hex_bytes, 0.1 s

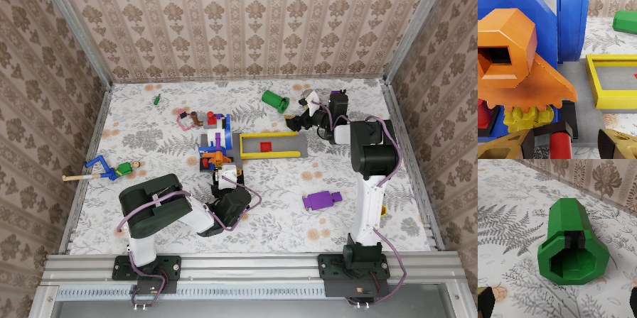R 177 892 703, -71 32 63, 66 0 75, 87. L -61 881 447, -2 25 97, 100 -2 2, 42. Camera 948, -3 87 49, 100 3 0

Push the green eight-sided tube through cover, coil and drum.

8008008008008008000E27FC7FC7BA8008008008CE
